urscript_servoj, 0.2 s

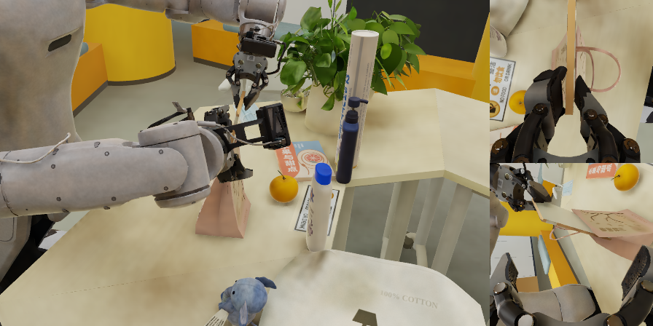R joints -25 -54 37 -70 32 -6 69, 494 -51 295, 0 94 -34, 34 -32 -89, 121. L joints 20 -41 -32 -89 -3 -41 -66, 451 126 291, 2 -69 -73, -96 -22 18, 8. Camera 719 -693 656, -26 82 -51, 95 30 0
servoj([-0.4386, -0.9428, 0.6455, -1.2267, 0.5653, -0.0986, 1.2077]) # right
rq_move(0) # right
servoj([0.3456, -0.7173, -0.5552, -1.5544, -0.0443, -0.7222, -1.1566]) # left
rq_move(238) # left

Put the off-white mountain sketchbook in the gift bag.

servoj([0.3573, -0.7213, -0.5541, -1.5512, -0.0299, -0.7291, -1.1434]) # left
rq_move(255) # left
